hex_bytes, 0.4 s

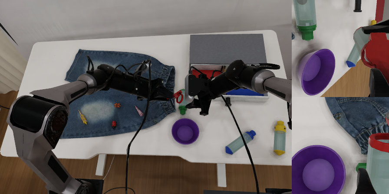R 54 721 312, -59 81 4, 7 1 100, 35. L -21 673 314, 81 58 -8, 58 -81 -3, 18. Camera 856, -13 90 42, 99 14 0

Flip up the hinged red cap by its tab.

7EE8187F5800800800FFF962802824800800800D54
